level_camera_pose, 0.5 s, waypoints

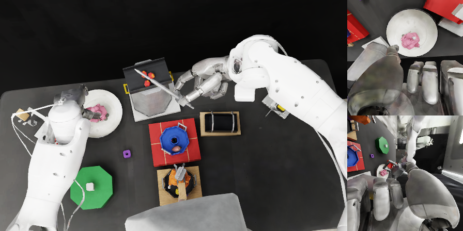R 20 774 306, -66 37 -65, 21 -74 -63, 30, tips -42 -76 198, -40 -114 198, -19 -77 100, 0 -79 94, 19 -84 81. L -272 979 361, 10 99 6, -55 0 84, 75, tips -54 58 200, -53 144 200, -17 76 101, 2 78 95, 21 81 85. Camera 1073, 0 95 32, 100 0 0
R505693326434537435521426437030t500500500i500500500m500500500r500500500l500500500 L432745340510599506445500584075t500500500i500500500m500500500r500500500l500500500

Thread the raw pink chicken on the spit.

R505693326434537435521426437015 L434746341498600498451500587077t500501500i500499500
